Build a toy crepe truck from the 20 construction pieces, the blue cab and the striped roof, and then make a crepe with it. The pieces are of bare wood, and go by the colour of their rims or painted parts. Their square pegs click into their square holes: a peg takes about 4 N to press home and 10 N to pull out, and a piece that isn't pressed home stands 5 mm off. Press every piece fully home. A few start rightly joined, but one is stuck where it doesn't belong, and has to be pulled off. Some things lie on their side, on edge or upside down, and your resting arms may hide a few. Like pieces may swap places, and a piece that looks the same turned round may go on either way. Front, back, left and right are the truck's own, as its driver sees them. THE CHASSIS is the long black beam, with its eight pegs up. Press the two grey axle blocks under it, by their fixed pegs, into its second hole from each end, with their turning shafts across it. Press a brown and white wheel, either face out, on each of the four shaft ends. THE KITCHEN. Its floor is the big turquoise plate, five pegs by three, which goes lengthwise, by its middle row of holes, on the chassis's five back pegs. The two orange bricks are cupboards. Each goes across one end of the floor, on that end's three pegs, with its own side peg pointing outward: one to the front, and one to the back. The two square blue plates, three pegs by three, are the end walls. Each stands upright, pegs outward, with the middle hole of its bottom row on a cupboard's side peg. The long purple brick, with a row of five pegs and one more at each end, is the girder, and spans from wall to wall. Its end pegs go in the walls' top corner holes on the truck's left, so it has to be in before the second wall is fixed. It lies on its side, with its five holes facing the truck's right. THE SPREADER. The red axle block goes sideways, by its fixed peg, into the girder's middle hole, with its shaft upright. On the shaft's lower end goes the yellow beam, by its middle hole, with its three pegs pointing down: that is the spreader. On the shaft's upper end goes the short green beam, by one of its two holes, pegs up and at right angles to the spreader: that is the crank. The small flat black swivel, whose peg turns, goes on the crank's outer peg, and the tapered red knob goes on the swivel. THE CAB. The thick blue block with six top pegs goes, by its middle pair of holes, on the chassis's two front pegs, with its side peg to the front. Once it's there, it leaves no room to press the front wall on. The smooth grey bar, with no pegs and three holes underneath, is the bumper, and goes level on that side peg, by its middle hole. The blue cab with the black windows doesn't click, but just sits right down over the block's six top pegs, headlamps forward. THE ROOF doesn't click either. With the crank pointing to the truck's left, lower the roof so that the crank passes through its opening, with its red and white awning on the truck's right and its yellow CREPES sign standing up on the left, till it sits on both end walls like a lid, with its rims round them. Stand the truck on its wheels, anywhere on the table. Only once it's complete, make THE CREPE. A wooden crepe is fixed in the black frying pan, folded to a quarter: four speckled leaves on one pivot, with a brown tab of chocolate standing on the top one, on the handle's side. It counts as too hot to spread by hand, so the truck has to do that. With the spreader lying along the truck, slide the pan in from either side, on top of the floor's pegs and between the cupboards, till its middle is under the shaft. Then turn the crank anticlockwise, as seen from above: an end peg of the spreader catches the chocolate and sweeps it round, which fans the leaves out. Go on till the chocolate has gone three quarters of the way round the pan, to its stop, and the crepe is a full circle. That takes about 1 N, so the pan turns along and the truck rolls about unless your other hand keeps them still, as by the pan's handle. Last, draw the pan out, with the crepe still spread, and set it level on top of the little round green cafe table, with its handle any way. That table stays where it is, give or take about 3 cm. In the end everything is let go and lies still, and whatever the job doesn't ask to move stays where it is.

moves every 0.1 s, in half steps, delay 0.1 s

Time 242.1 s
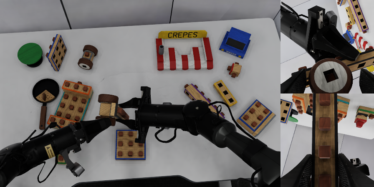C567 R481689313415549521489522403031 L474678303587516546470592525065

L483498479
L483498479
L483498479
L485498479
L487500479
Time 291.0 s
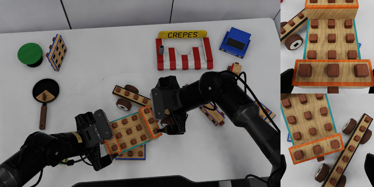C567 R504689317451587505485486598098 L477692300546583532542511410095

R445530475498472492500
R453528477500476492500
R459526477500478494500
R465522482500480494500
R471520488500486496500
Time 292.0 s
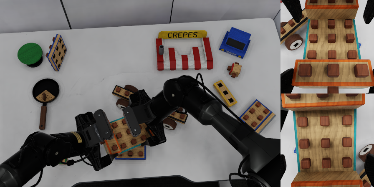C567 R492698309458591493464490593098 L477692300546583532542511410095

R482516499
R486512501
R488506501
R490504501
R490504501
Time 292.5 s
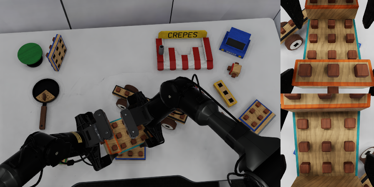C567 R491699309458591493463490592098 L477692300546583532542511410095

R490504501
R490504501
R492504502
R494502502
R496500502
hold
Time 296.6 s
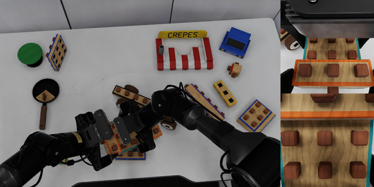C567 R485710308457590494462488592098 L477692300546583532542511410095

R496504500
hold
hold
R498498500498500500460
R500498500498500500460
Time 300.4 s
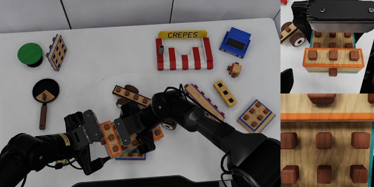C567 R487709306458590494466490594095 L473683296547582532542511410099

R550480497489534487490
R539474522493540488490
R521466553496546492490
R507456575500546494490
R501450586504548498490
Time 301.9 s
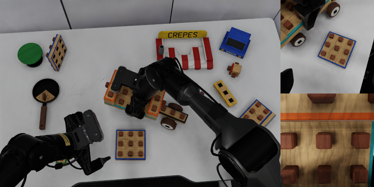C567 R492707336475596511537499593095 L473684296547582532542511410099

R504528530498512494490
R507524524498510496490
R505522520500508498490
R505524520500506498490
R505524520
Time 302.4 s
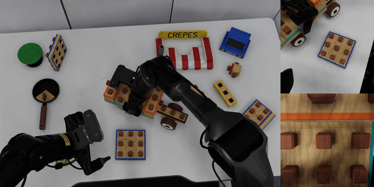C567 R492712338479597509541501591095 L473684296547582532542511410099

R505522522502506498490
R503518524502506500490
R502516526504506500490
R502516526504506500490
R503510524504506500490
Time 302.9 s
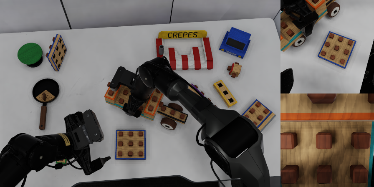C567 R492716339480598508542501591095 L473684296547582532542511410099

R503506522504504502490
R503502520504504502490
R503500520506504502490
R501500518
R501500518
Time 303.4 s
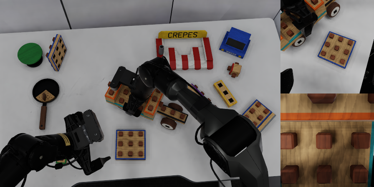C567 R492716340480598509543501590095 L473684296547582532542511410099

R503502514
R503502510
R502500506
hold
hold
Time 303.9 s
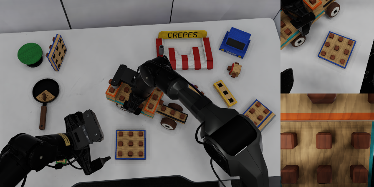C567 R493717342480597510544500590095 L473684296547582532542511410099

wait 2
R498504500
R498508500502498498490
R500508500
R500508498
R500508496
R498508494
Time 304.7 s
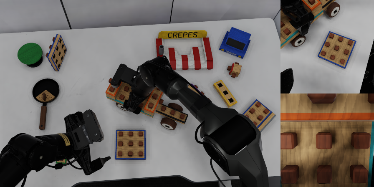C567 R493717343480597512544498590095 L473684296547582532542511410099

R500508492
R500508492
R500506492
R500506492
R500506494
R500504496
hold
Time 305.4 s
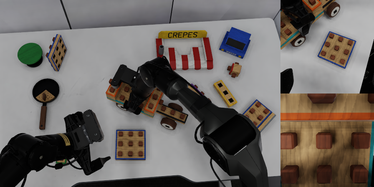C567 R493718342480597511544498590095 L473684296547582532542511410099

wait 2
R500500498
R500502496
R500502496
R500500498
R498500500
R498500500
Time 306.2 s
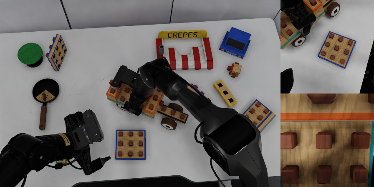C567 R493719342480597511544498590095 L473684296547582532542511410099

R498500500
R498502500
hold
R498504500
R498504500
R500506500
R498506498
R498506500
R498506500
R498504498
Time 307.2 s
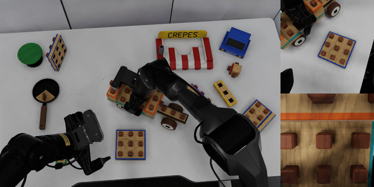C567 R493720342480597511544498590095 L473684296547582532542511410099

hold
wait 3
R511526485492500496490
R522552469485500491490
R531574458479500485490
R531576456477500485490
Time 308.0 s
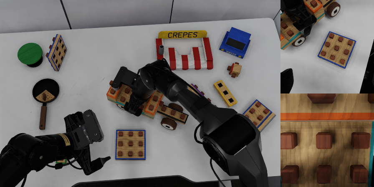C567 R493720342480597512544498590095 L473684296547582532542511410099

R540598442469500480490
R548620431463498476490
R557640419458498471490
R557636421460498471490
R555632421460498471490
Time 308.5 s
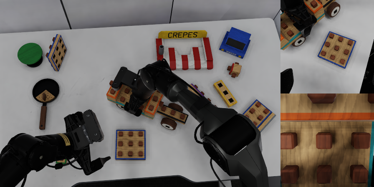C567 R493720342479597513544498590095 L473684296547582532542511410099

R555626421460498471490
R555624421460498471490
R555622423460498473490
R555622423460498473490
R555622421462498474490
R553622421462498472490
R555624421460498471490
R555624421460498471490
R555622423460498471490
R555622421460498471490
R555622423460498471490
R500500500500500500490
hold
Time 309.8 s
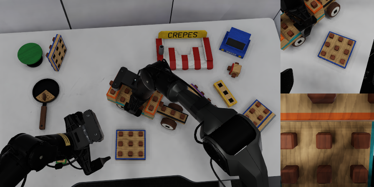C567 R493720342479597513544497590095 L473684296547582532542511410099

R509528491492500496490
R509532487492500494490
R509532487492500494490
R504518496496500496490
R498506502500500500490
R498506502
R498506502
R500502502498500498490
R500498500496500498490
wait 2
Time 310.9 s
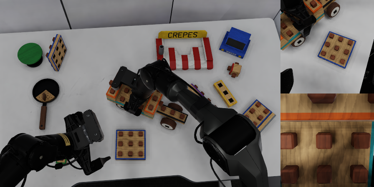C567 R493720342480597512544498590095 L473684296547582532542511410099

hold
hold
hold
hold
hold
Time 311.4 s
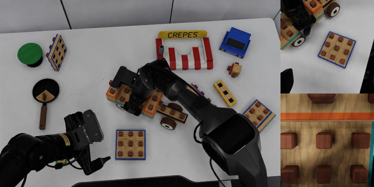C567 R493720342480597512544498590095 L473684296547582532542511410099

hold
R511524487492500496490
R522550473485500489490
R531572460479500485490
R529574460479500485490
R537596446473500480490
R548620433465500476490
R555640423462498472490
R555636423462498472490
R553628425464498474490
R551622427464498474490
R551622427466498474490
R551622427466500474490
R551622427463500476490
R553622427464498474490
R553622427466498474490
R551622427466498474490
R551622427464500474490
R553620427464500474490
R553620427466498474490
R551620427466498474490
R500500500500500500490
hold
R509528489494500496490
R509530489492500496490
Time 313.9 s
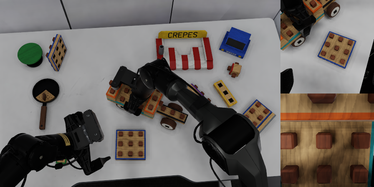C567 R493720342480597512544498590095 L473684296547582532542511410099

R509530487492500494490
R502518494496500498490
R498504504500500500490
R498504504
R500506500
R500500498
R500496496
R500496496
R498496498
R500496500
hold
R500496500
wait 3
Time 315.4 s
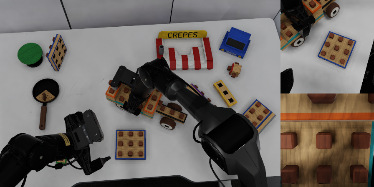C567 R493720342480597511544499590095 L473684296547582532542511410099

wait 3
R511522487494500496490
R520548473489500491490
R531570460481500487490
R531572458481500485490
R539594446475500480490
R548616435467498478490
R555638423462498474490
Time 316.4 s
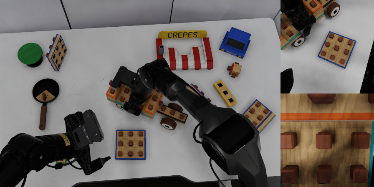C567 R493720342480597511544498590095 L473684296547582532542511410099

R553634425464498474490
R551628425464498474490
R551622427465498476490
R551620427465498476490
R551620427465498476490
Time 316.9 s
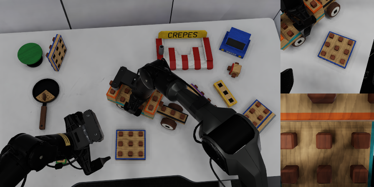C567 R493720342480597512544498590095 L473684296547582532542511410099

R551620427465498476490
R551620427465498476490
R551618427463498476490
R551618427463498476490
R549618425463498476490
R549618425463498476490
R549618425463498476490
R549618425465498476490
R500500500500500500490
hold
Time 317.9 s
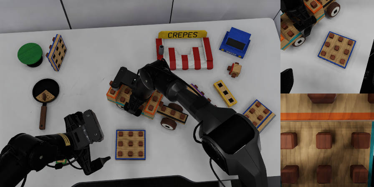C567 R493720342480597512544498590095 L473684296547582532542511410099

R507528488494500496490
R507532488494500496490
R507532490494500496490
R504518498496500498490
R498506504500500500490
R498504504
R498506504
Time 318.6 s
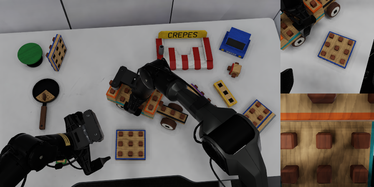C567 R493720342480597512544498590095 L473684296547582532542511410099

R498502502
R498494504502500502490
R498496502
R498496504
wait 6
R509524487494500496490
R520548473487500491490
R528570462481500487490
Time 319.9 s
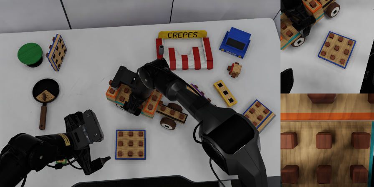C567 R493720342480597512544498590095 L473684296547582532542511410099

R529574460479500487490
R535594450473500482490
R544618439467500478490
R553638425462498474490
R551634427462498474490
R550624429464498474490
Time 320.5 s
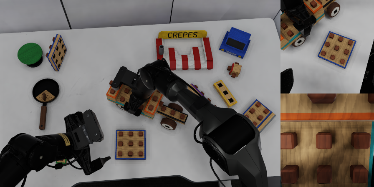C567 R493720342480597512544498590095 L473684296547582532542511410099

R548620429465500476490
R548620429465500476490
R548618429463500476490
R548616429464498474490
R500500500500500500490
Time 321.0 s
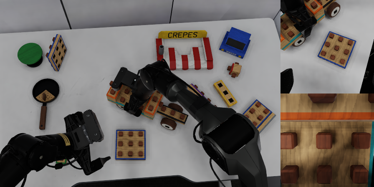C567 R493721342480597512544498590095 L473684296547582532542511410099

R500500500500500500490
R507520490494500496490
R507518490494500496490
R500504498498500500490
R496490508504500502490
R496492506
R498494504
R498494504502500500514
R498494504502500500505
R498494504
R498494504
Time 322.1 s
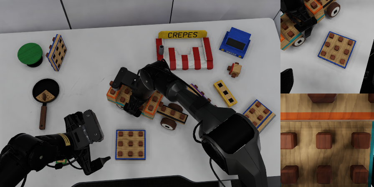C567 R493721342480597512545498590099 L473684296547582532542511410099

R498494504
R498494504
R502482502
R506468498
R512448493
R517428491
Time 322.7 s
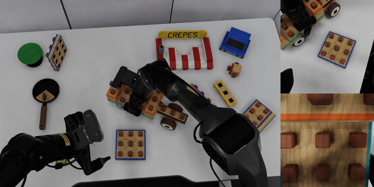C567 R494719342480597512544498590099 L473684296547582532542511410099

R512442495
R508466500
R506486502
R504492502
R504492502
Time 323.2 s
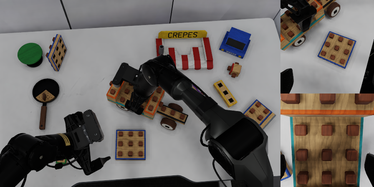C567 R495712341480597512544498590099 L473684296547582532542511410099

R504492502
R504492502
R502494502
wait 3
R504482504504500506500 L497498520500494500500
R507466508505498510500 L494496538498488500500
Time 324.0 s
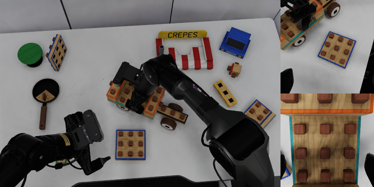C567 R496710342479597514545497589099 L472683298546583532543511410099

R515448513511496517476 L488496563496480500485
R515440513515494521476 L483496577496476500485
R511450511513496521488 L484498565496478500492
R511450509515496521460 L480500565496478500478
R516450507515496519460 L476502571494476500478
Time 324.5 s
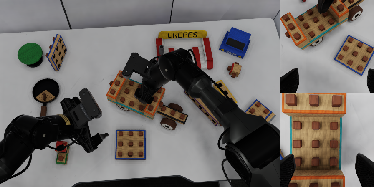C567 R500697344468592521543494590051 L469683313541583537556509418069

R520448507517496519475 L473504576494476500489
R526466500513498517486 L469506578494474500478
R531486492509498515491 L465508576494474500479
R531500486505498510500 L463508574496474500490
R535520478500500508500 L460510572496476498500
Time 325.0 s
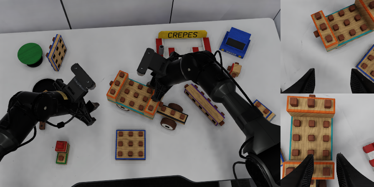C567 R507691343459587526542492590027 L463684330534584542571506429043

R538532470498500506500 L456510571496476498500
R538542464496502506500 L456510569496476498500
R539546460494502504500 L454512567494474498500
R539546458494502504500 L450516565494474498500
R539546458494504504500 L448516563496476500500
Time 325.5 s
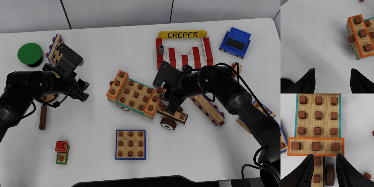C567 R516699334458588522543498590027 L453688345528585545582504443043

R526544470 L444518561496476500500
R511544483 L442518561496476500500
R503542490500502502500 L442518557496476498500
R500528496 L439520554496476498500
R498520498 L437522552496476498500
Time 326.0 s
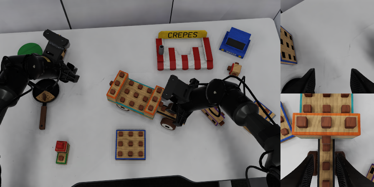C567 R519705330457588522544499590027 L441692358521586547590502457043

R498514500 L437522550496478498500
R498514500 L435522546498478500500
R498514500 L440520538498480500500
R498514500 L446518533498482500500
R498512500 L454514527498484498500
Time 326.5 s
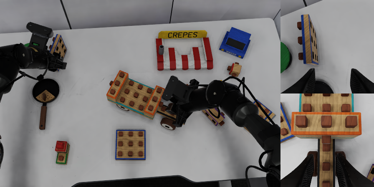C567 R519706330457588522544500590027 L428698368514587548596501471043

R500508500 L469508518498490498500
L479510513500492500500
L487512511
L489512513500494500500
L489508515
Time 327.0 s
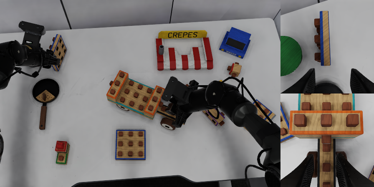C567 R519707330457588521544500590027 L424701370512587547597500475043

L489506515
L489504515502496500500
L487504515
L489502513504496500500
L494500508
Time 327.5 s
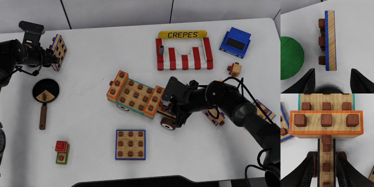C567 R519707330457588521544500590027 L422703372512588547597500476043

L498496506
L498496504
L498496504
L498496504
hold
